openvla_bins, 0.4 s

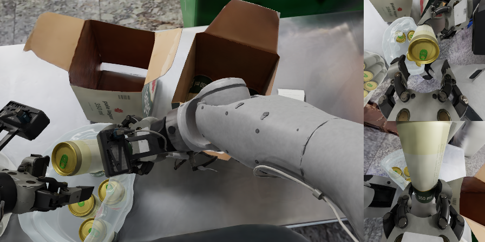R -133 60 663, -85 29 45, -25 -96 14, 57. L -186 99 583, 45 2 89, 87 23 -45, 85. Camera 912, 0 -35 -94

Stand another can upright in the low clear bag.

124 144 129 127 129 129 68 128 128 128 128 128 128 181
